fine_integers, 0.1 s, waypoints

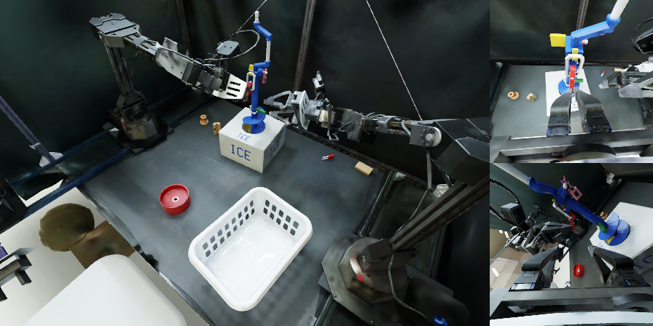R 167 -44 257, -16 98 -12, 49 -3 -87, 60. L 159 49 264, 80 -8 -60, -1 -99 12, 0. Camera -345 -354 654, 54 42 -73, 62 -79 0
16723,-4441,25728,-16053,-5524,-2521,6017,15879,4941,26387,27108,693,13514,0

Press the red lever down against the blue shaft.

16673,-4422,25696,-16079,-5560,-2487,6120,16700,4631,25208,27294,706,13525,0
